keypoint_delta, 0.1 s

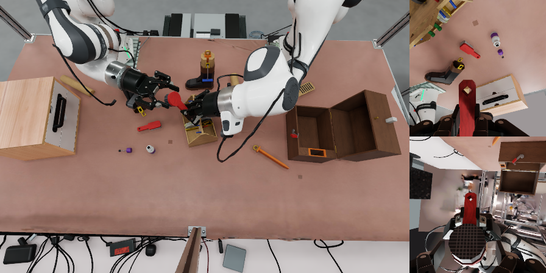R -107 526 317, 92 5 -39, 39 11 91, 73. L -66 562 292, -72 66 23, -40 -12 -91, 22. Camera 936, 0 95 32, 100 0 0

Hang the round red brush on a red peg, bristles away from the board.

R502502498496499494501500502 L500500500509502520491497480
